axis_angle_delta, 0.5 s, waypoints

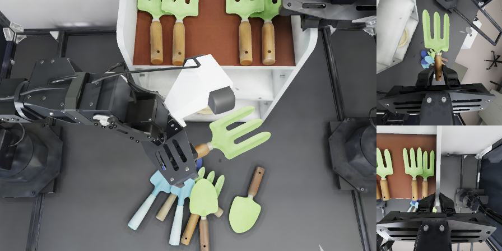R 141 -192 396, 34 -1 -94, -4 -100 0, 11. L -60 14 318, -10 -38 -92, -86 -43 27, 20. Camera -160 3 791, 31 2 -95, -1 -100 -2

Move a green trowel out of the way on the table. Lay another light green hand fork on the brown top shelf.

right rotation: -0.72 0.20 -0.67 0.1; gripper: 0.0
left position: 0.8 -1.1 4.2; rotation: -0.10 -0.07 0.99 35.0; gripper: 0.0
